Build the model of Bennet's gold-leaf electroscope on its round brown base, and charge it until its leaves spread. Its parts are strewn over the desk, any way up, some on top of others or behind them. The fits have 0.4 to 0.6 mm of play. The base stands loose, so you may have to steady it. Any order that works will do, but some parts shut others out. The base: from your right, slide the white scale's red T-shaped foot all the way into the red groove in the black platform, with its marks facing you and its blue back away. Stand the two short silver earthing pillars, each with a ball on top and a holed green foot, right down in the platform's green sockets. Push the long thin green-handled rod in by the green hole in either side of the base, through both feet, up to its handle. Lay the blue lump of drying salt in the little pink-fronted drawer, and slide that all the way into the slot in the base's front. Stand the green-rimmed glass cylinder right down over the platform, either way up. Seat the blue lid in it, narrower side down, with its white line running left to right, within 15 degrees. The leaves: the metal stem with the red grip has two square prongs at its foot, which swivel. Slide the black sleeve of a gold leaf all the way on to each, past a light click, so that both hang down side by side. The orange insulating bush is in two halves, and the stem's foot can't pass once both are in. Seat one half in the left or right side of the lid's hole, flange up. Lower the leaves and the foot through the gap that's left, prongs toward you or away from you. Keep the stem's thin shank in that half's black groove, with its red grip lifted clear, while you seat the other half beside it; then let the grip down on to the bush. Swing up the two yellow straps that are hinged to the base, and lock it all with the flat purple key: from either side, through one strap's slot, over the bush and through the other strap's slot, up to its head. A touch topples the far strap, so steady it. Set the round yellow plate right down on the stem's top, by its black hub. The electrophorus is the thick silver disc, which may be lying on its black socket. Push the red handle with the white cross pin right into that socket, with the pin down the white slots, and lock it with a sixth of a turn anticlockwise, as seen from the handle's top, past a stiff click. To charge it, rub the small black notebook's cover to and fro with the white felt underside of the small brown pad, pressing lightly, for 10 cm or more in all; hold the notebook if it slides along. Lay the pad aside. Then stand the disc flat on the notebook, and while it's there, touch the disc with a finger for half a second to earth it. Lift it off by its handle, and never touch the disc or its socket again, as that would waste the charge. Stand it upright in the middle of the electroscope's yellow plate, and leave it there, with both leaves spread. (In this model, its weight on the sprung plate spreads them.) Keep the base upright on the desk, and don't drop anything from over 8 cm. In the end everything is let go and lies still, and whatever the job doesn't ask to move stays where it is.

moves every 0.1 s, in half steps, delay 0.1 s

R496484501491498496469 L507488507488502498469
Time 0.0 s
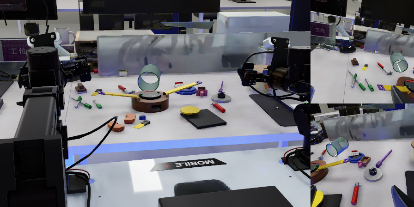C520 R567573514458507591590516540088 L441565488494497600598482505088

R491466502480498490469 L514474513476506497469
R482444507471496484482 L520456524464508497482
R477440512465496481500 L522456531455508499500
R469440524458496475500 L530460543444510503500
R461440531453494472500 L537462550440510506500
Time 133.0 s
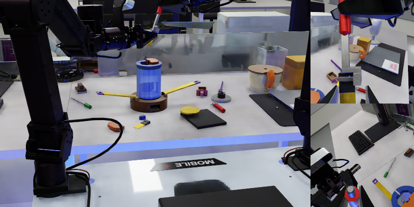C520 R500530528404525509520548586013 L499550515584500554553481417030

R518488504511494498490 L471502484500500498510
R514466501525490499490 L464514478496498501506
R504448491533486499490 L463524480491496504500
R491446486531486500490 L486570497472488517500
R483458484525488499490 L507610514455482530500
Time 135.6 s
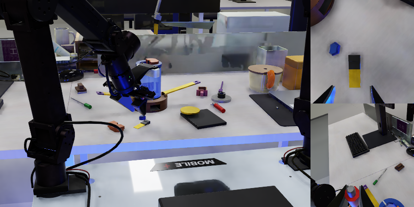C520 R501520528403525509515525596013 L489601496531589534575499433040

L508526512
L509526514
L509522514
L508512512
L506510509
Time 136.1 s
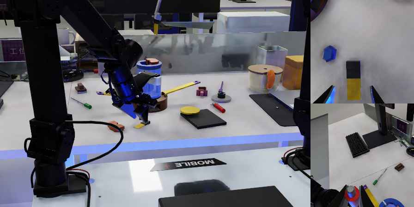C520 R501520528403525509515525596013 L490607498531589533575499434040

L507510507
L509512508
L507510507
L507510507
L507512507
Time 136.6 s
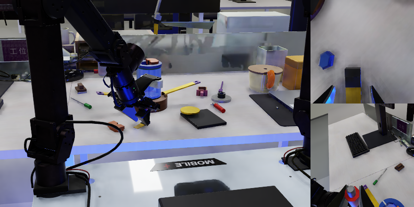C520 R501520528403525509515525596013 L491610499531589533575499433040

L505508505
L504502503
hold
hold
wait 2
L500502498500500502460
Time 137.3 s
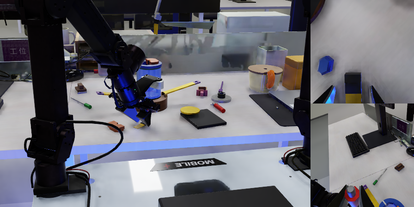C520 R501520528403525509515525596013 L492610500531589534574499433040

L500502498500500502460
L498502500500498502474
L496502501500498502484
L496502501500498502484
L496502501500498502484
L496502499
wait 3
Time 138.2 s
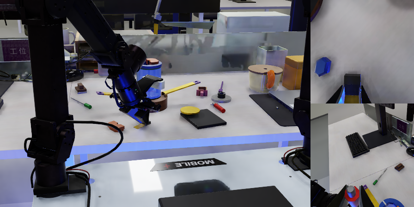C520 R501520528403525509515525596013 L493610500532589534574499433017

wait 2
R500516500 L498494500
R498534500 L496486499
R498552502 L497456505501498494490
R496560501 L504428511506498483490
R498536500 L503400537522494453490
R498510502 L499390553532494431490
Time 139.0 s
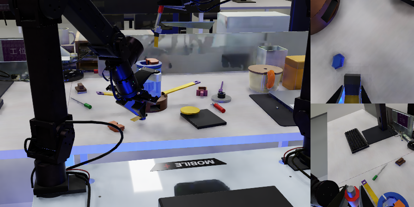C520 R501530528404526508515526595013 L490603502533587537577499436017

R498494502 L504378572544498423490
L514366580552504425490
L521358580561512433490
L522350574565518442490
L523348560569524453490
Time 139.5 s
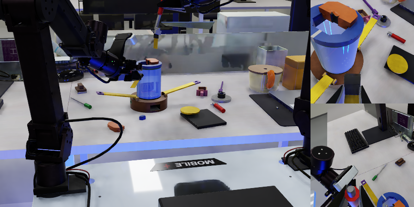C520 R501530528403525509515525596013 L489579519565544562574481436017

L523344548572526459490
L525362519565526470490
L526386495555522479490
L525428478535516489490
L522458474517510495490
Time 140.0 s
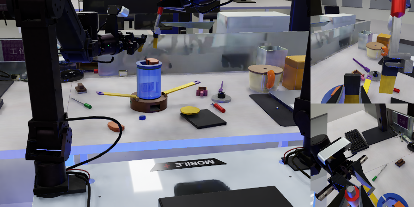C520 R500530528403524509515525596013 L492555528578500563562495422017

L517478477509508498490
L509480486508506500490
L506484489506506499490
L506482491506506499490
L506482491506506499490
L506482491508506500490
L506484493506504499490
